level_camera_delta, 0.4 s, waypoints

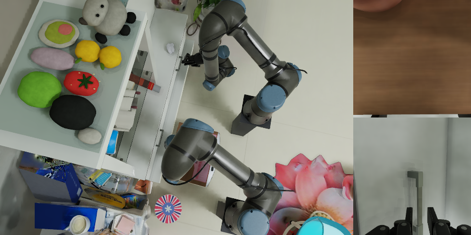R 52 1445 774, -69 71 16, 69 71 -16, 22. L -43 1566 233, -6 100 2, -25 0 -97, 87. Camera 1658, 0 96 27, 100 0 0

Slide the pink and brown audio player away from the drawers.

R500500500500500500500 L528500493500500500500
